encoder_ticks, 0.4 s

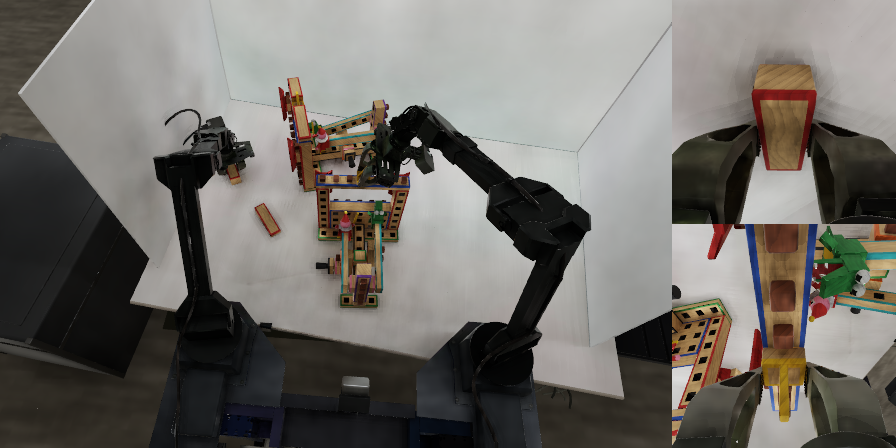R joints 26 14 1 29 65 103, 372 4 239, -3 47 -88, -100 -4 1, 30. L joints 9 45 -8 5 39 -21, 533 394 15, 22 11 -97, -44 90 -1, 31. Camera -197 31 996, 50 3 -87, 7 -100 1
2339,2205,2056,2373,2793,3224,30,2154,2557,1962,2101,2491,1809,31

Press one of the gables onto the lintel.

2339,2215,2058,2374,2794,3228,0,2166,2554,1956,2106,2493,1807,0
